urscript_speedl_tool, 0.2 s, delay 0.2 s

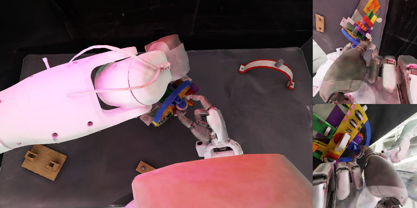R 79 625 238, -89 1 46, -46 16 -88, 32, tips -48 -74 199, -46 -115 199, -25 -78 97, -5 -81 91, 14 -87 81. L 18 493 291, -21 86 46, 72 -18 67, 13, tips -43 83 193, -43 106 193, -27 76 99, -5 79 94, 13 84 84. Camera 803, 0 93 37, 100 0 0

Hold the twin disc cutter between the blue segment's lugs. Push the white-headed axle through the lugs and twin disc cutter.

speedl(in_tool([0.001, -0.005, 0.017, 0.00, 0.00, 0.00]), a=5) # right
rq_move(204) # right
set_thumb([0.000, 0.000, 0.000]) # right
set_index([0.000, 0.000, 0.000]) # right
set_middle([0.000, 0.000, 0.000]) # right
set_ring([0.000, 0.000, 0.000]) # right
set_little([0.000, 0.000, 0.000]) # right
speedl(in_tool([0.000, 0.000, 0.000, 0.00, 0.00, 0.00]), a=5) # left
rq_move(255) # left
set_thumb([0.000, 0.000, 0.000]) # left
set_index([0.000, 0.000, 0.000]) # left
set_middle([0.000, 0.000, 0.000]) # left
set_ring([0.000, 0.000, 0.000]) # left
set_little([0.000, 0.000, 0.000]) # left
